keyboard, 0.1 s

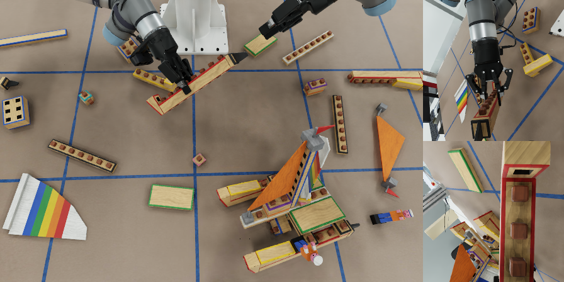R -33 651 454, 54 41 -74, 40 64 65, 32. L 162 513 536, -76 58 -28, 39 77 51, 53. Camera 816, 4 91 41, 100 -5 0

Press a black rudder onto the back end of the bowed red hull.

R> d17 f5 s10 i7 e4 l1 x32 L> d7 r2 w1
